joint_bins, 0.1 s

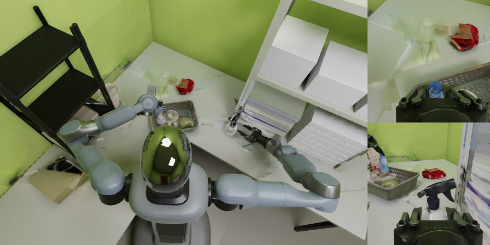R joints 15 1 -88 86 77 31 -38, 459 -384 123, 66 67 -34, 71 -70 0, 49. L joints -8 -46 43 -106 -125 31 -72, 585 129 156, 57 -5 -82, -9 -100 0, 26. Camera -179 -41 1287, 49 0 -87, 5 -100 2

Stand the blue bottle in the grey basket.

128 128 128 128 128 128 128 119 122 129 138 129 128 123 133 0
